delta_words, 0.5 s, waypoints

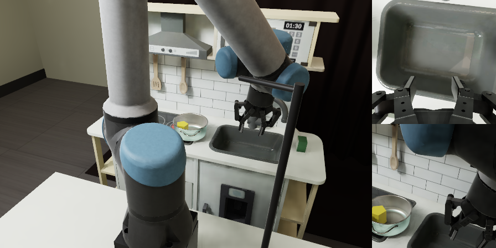R 204 445 756, -7 98 16, 97 11 -20, 48. Camera 520, 0 49 87, 100 -1 0

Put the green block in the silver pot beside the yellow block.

R right 165 down 11 near 9 tipaway 19 cw 4 tipright 10 close 1
